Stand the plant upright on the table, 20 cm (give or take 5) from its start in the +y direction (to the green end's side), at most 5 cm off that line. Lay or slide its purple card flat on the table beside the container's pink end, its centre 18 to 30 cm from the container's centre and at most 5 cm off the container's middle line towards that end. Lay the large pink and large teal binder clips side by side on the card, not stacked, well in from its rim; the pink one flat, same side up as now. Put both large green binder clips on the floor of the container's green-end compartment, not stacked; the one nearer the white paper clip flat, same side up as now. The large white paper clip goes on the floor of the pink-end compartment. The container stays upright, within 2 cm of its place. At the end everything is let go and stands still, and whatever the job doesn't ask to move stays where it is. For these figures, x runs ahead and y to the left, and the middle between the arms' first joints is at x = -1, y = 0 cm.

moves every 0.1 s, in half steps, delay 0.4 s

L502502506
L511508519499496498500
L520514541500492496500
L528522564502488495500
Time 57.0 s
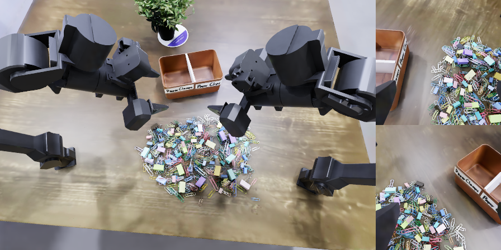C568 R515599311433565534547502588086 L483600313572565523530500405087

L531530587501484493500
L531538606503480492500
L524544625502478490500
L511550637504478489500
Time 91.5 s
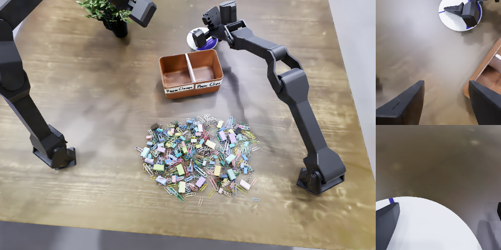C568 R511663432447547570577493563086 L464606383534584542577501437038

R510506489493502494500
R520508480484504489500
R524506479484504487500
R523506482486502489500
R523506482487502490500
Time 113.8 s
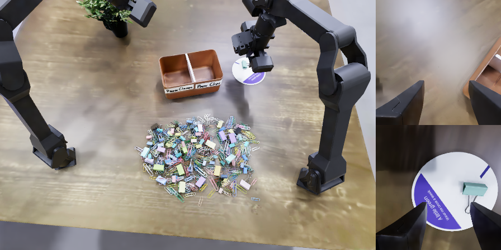C568 R553646368499600503485497599038 L464606383534584542577501437038

hold
hold
hold
hold
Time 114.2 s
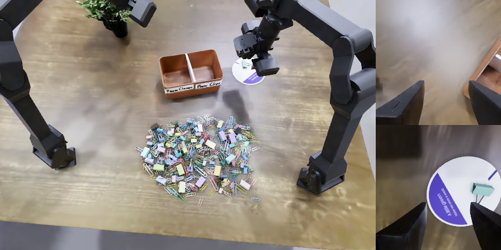C568 R552641363498600504480495598038 L464606383534584542577501437038

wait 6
R495500493499498498500
R475500478500494500500
R455500452498488501500
R436500423497484499500
R425500397497480499500
R422502375497474499500
R431508356497472499500
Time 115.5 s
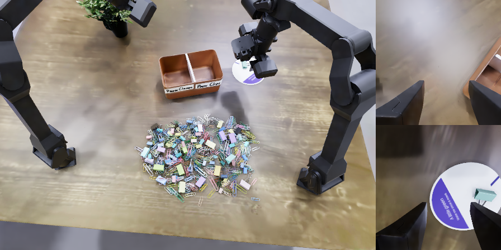C568 R549641360498600504477496597038 L464606383534584542577501437038

R444510341497470499500
R459514330497468499500
R478518329497466499500
R501522332499466498500
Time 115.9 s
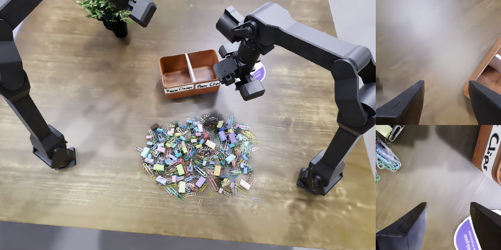C568 R535641338498600502462498593038 L464606383534584542577501437038

R521526343499468498500
R536528358499468498500
R547530377498470496500
R553530396498472496500
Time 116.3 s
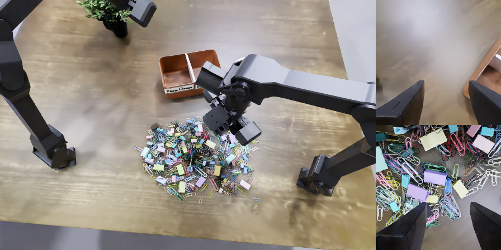C568 R529644304499600500442499581038 L464606383534584542577501437038

R553528416499476498500
R547524438500482500500
R536518458500486500500
R523512477499492498500
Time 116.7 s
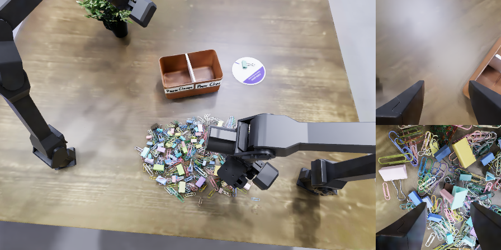C568 R537649277500600499425501567038 L464606383534584542577501437038

R509506492
hold
hold
hold
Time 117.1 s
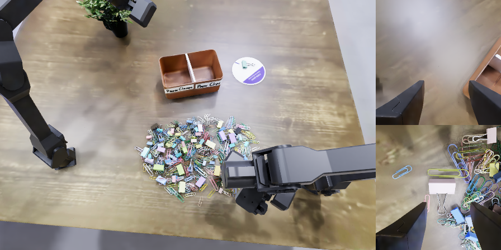C568 R546653266501600499418501558038 L464606383534584542577501437038

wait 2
R500512500
R497522497501502502500
R497530497500504500500
R497530497
R497520499
R500520500
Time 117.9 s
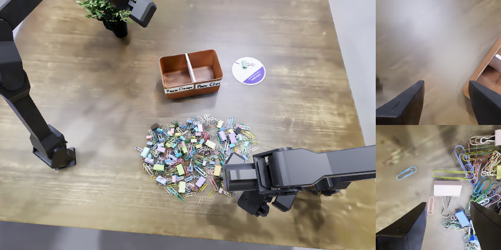C568 R547655265501600499418501557038 L464606383534584542577501437038

R500524500
R500528500
R500522500
R500518500
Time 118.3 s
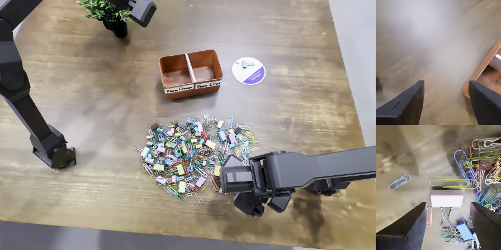C568 R546660265501600499419501558038 L464606383534584542577501437038

R500508500500502500485
R500504500500502500485
R500502500500500500494
R502500499502500499495
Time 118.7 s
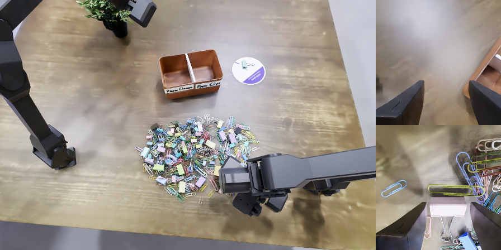C568 R546665265501600499419501558038 L464606383534584542577501437038

R500500500500500500495
R500500500500500500495
R501490502500500500505
R500480500
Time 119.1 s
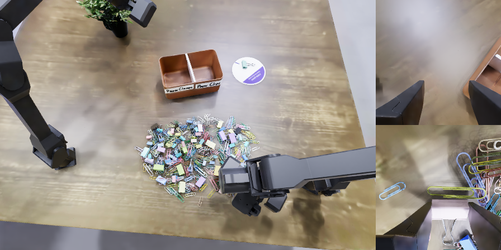C568 R546665265501600499419501559029 L464606383534584542577501437038

R498464501
R500454500
R502446510501504502500
R502442519501506502500
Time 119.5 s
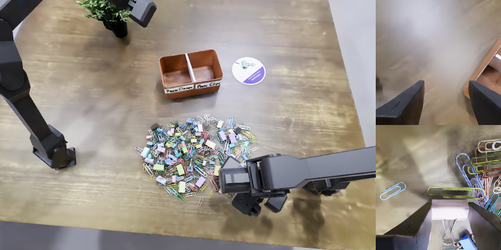C568 R546664265501600499419501559029 L464606383534584542577501437038

R504438544502512504500
R507436562501518506500
R507446562501518508500
R506456550501514506500
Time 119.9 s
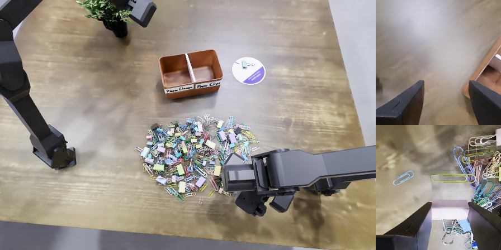C568 R547657265501600499420501559029 L464606383534584542577501437038

R502476525502508504500
R500490509
hold
hold
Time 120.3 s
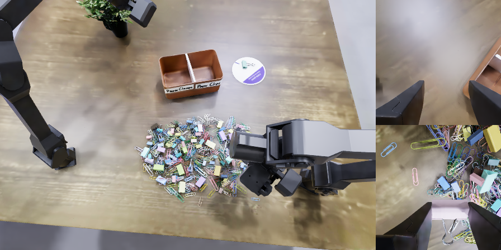C568 R547644277496600500427498568029 L464606383534584542577501437038

hold
hold
R496498506
R483492525499508498500
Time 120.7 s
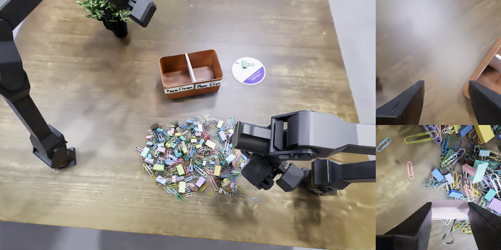C568 R548642279496600500429497570029 L464606383534584542577501437038

R466488552499518498500
R453486583499526498500
R449490614499532498500
R453494643499536498500
R468504668501540497500
R490516688499542498500
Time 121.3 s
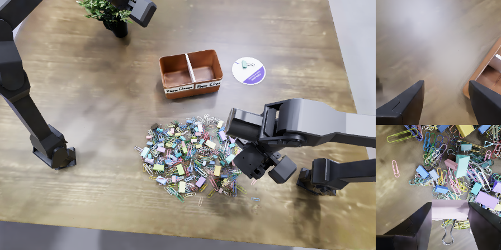C568 R543640286496600500435497576029 L464606383534584542577501437038

R515528696499544498500
R542538693499542498500
R565546681499540498500
R579550657497536499500
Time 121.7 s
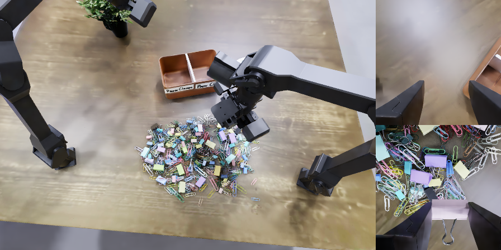C568 R534640316498600501457499590029 L464606383534584542577501437038

R579546627500530500500
R568538591499520498500
R545522553499512498500
R518508521
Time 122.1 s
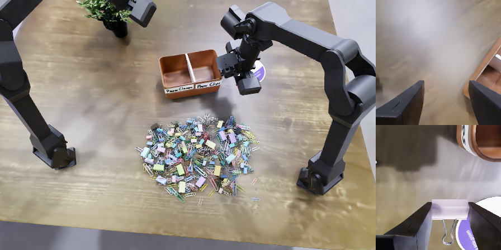C568 R542649354499600500485500599029 L464606383534584542577501437038

R502502504
hold
hold
hold
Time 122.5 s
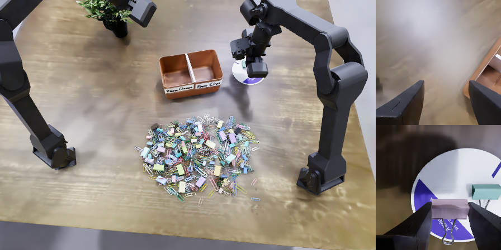C568 R554655370500600500498500600029 L464606383534584542577501437038

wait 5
R500510500
R499524498
R501530497
R499520498
R499520498
R498524501
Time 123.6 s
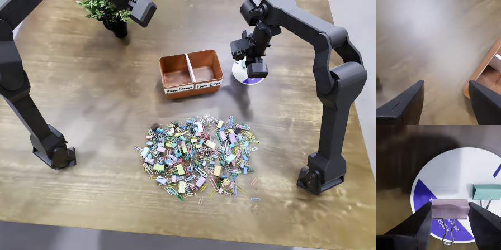C568 R554657370500600499498501600029 L464606383534584542577501437038

R500522500
R499514498
R502510499
R500506500500500500514
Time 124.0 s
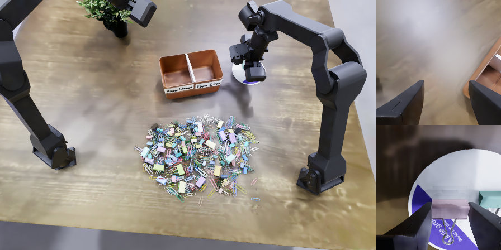C568 R554661370500600499498501600029 L464606383534584542577501437038

R500502500500500500511
R500500500500500500507
hold
hold
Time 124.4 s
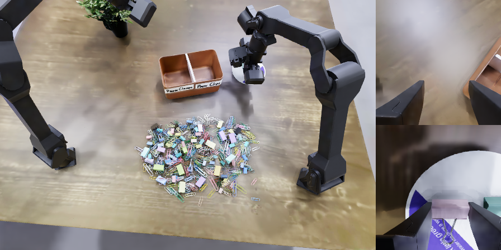C568 R554664370500600499498501600030 L464606383534584542577501437038

hold
R499478498
R499456498
R489438479501506502494
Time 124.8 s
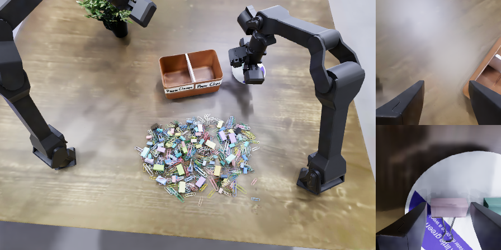C568 R554664370500600499498501600038 L464606383534584542577501437038

R479432457503514503494
R470432441504520505482
R469436433504522505489
R475448441503520503494
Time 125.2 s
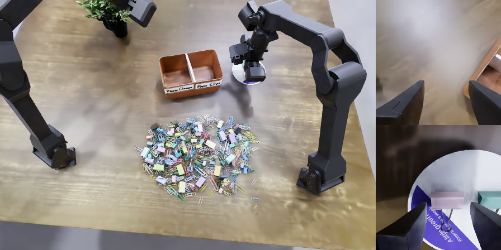C568 R553659369500600500499500600037 L464606383534584542577501437038

R479456452503516503507
R489476474501508502500
R496492491
hold
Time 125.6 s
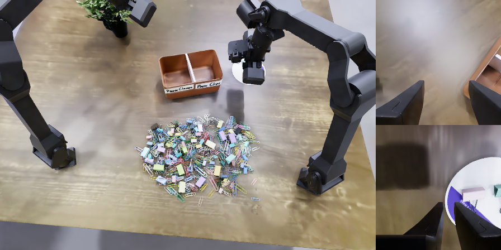C568 R548647359498600502510498599010 L464606383534584542577501437038

hold
hold
R497500499
R490502491500502500500
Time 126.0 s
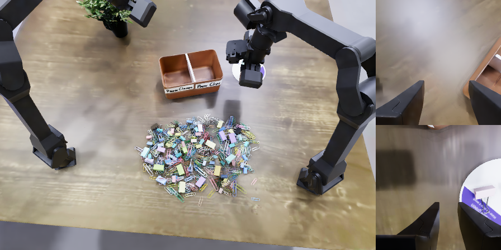C568 R545641353497600503517497598016 L464606383534584542577501437038

R477504482500506500500
R463506470498508501500
R455508461498510501500
R447510449498512501500
R441510440498514501500
R437510431498516501500
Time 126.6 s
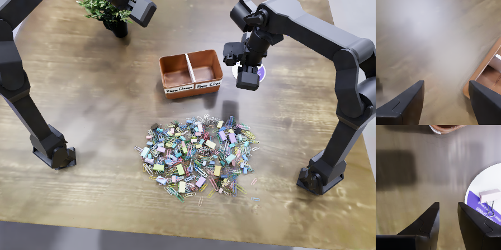C568 R542642351497600503519498598016 L464606383534584542577501437038

R436512423496518502500
R437514416496520502500
R441514408496520502500
R445514404498520501500
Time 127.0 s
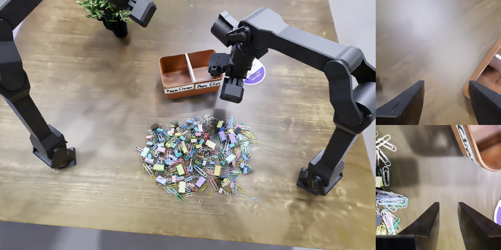C568 R531644341497600502528499596016 L464606383534584542577501437038

R452516399497520499500
R458516398497518499500
R465514400497518499500
R472514401497520499500
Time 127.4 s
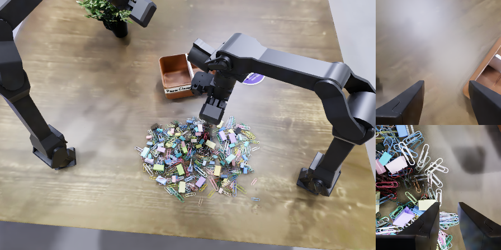C568 R519647324497600500540501592016 L464606383534584542577501437038

R480514404497518499500
R487512410498518501500
R491512419500516500500
R497510427499514498500
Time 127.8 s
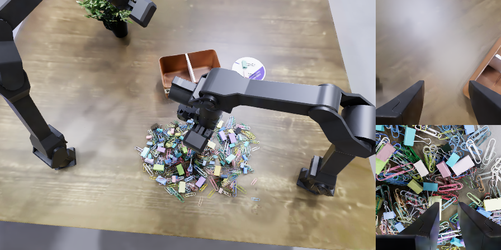C568 R510650304498600499552502586016 L464606383534584542577501437038

R499508437499512498500
R500506450500510500500
R500504465500506500500
R499502478
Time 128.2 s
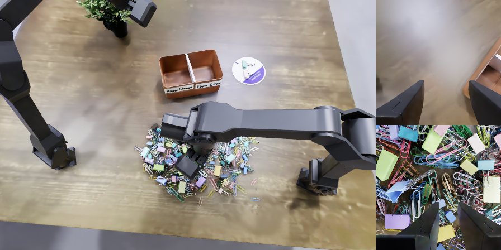C568 R508652288498600499561502580016 L464606383534584542577501437038

R500500491
hold
hold
hold
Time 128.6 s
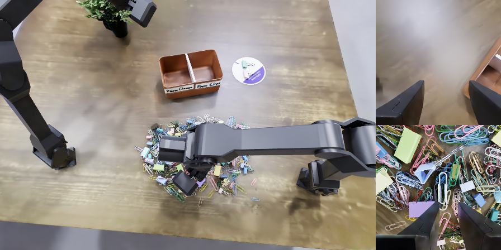C568 R508653278499600499566501575016 L464606383534584542577501437038

hold
R500508500
R498516501
R497520499
R499520498499498498500
R499516498
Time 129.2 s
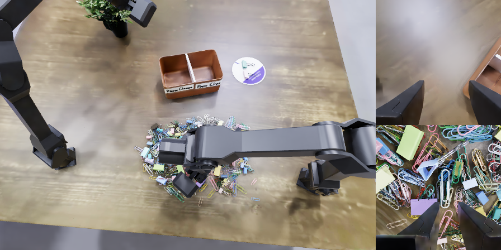C568 R508654277499600499566501575016 L464606383534584542577501437038

R500514500
R499512498500498500500
R501512497
R500510500
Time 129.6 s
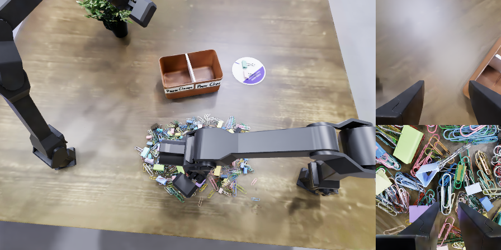C568 R507657277500600499566501575016 L464606383534584542577501437038

R500510500
R500512500
R502512499
R500510500
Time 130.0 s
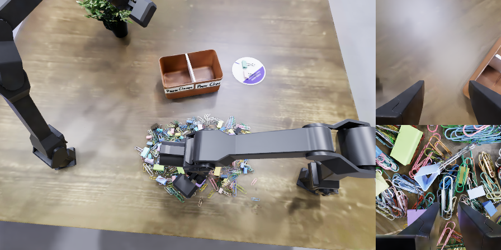C568 R507659277500600499565501576016 L464606383534584542577501437038

R502510499
R500510500
R500508500
R500508500
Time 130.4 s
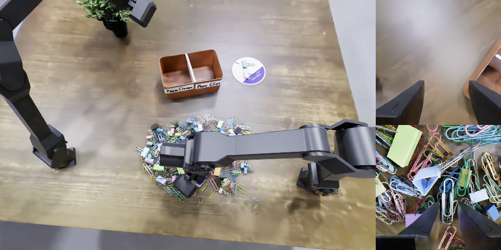C568 R507661277500600499565501576016 L464606383534584542577501437038

R500508500
R500510500
R502506499
hold
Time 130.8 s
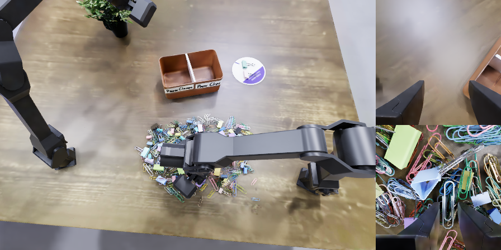C568 R507663277500600499565501576016 L464606383534584542577501437038

hold
hold
hold
hold
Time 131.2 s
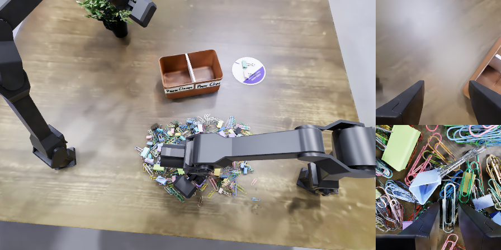C568 R507664277500600499565501576016 L464606383534584542577501437038

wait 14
R500500500500498500484
R500500500500500500484
R500500500500500500493
R498500501500500500494
R500500500500500500494
R500486500
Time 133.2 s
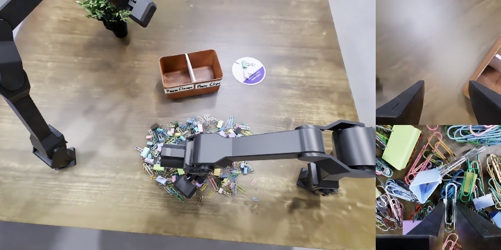C568 R507664277500600499565501576007 L464606383534584542577501437038

R500472500
R498454501
R498442501
R495430528500492504494
R493424555502484506494
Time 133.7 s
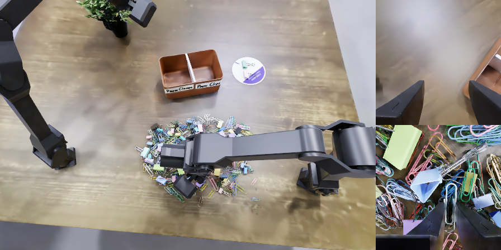C568 R507664277500600499565501576007 L464606383534584542577501437038

R490420578502476506494
R491420585502474506494
R491430576502478506494
R492442562504480505494
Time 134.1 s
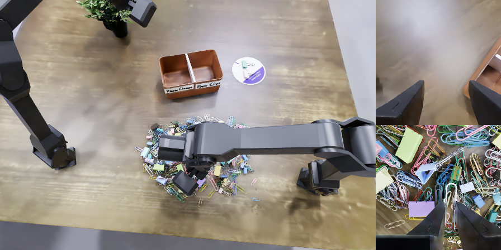C568 R507651280499600499562502578007 L464606383534584542577501437038

R497470534501490502494
R498490512
hold
hold
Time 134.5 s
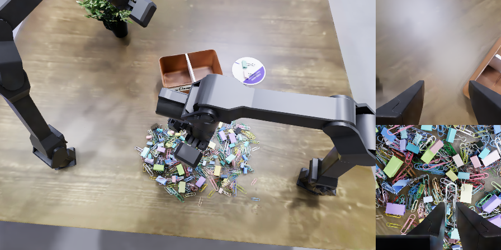C568 R506636295495600500549502587007 L464606383534584542577501437038

hold
hold
hold
hold
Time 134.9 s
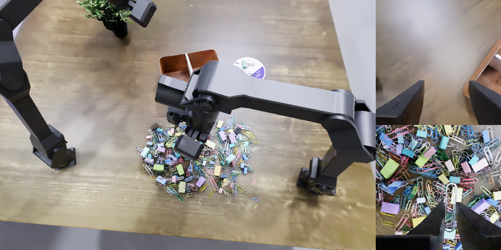C568 R505634298495600500546503589007 L464606383534584542577501437038

R498498505503498501494
R496500521503494503494
R490500543504490505494
R485500565505486507494
R484498583508482508494
R489498601510478509494
R495498613512476508494
R501498622514476507494
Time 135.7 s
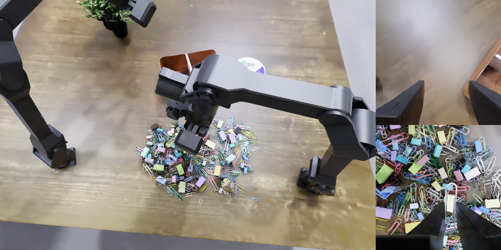C568 R504634304492600501542502591007 L464606383534584542577501437038

R507498628516476506494
R516500628519476505494
R525500622519476503494
R531500613518478501494
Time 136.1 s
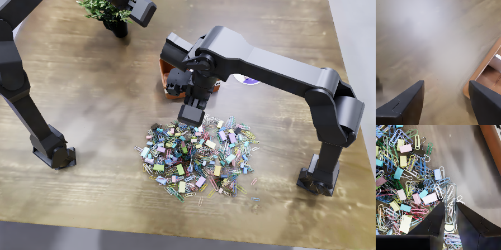C568 R502634321487599506529499596007 L464606383534584542577501437038

R532500599517480499494
R531500582514484498494
R525498563511488500494
R516500537506494499494
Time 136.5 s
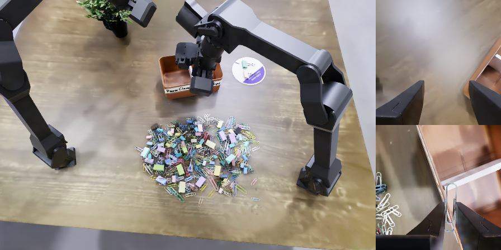C568 R507634349481597515512487598007 L464606383534584542577501437038

R506500515
hold
hold
hold
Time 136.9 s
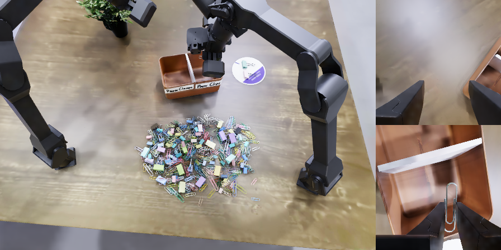C568 R513635364480595522501478598007 L464606383534584542577501437038

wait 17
R500512500497500497494
R502524499496500495494
R501532497493500494494
R502530499493500494494
R500530500493500494494
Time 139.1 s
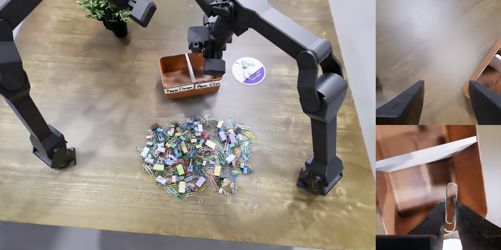C568 R513635365480595522501478597007 L464606383534584542577501437038

R500530500496500495494
R500530500496500495494
R501530497493500494494
R502530499493500494494
